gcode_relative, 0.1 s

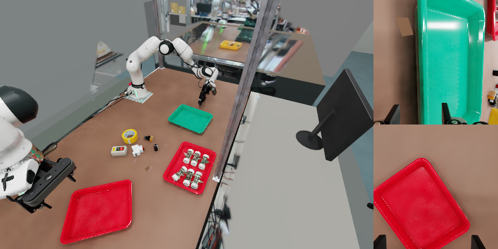R 548 -531 426, 3 1 -100, 7 -100 -1, 89. L 635 572 74, -8 -79 -61, -5 -60 80, 49. Camera 1007 -563 968, -29 65 -70, 91 42 2

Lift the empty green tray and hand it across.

T2 G91 G1 X0.2 Y-8.1 Z-6.7 A-0.1 B0.0 C-0.2 S42.5
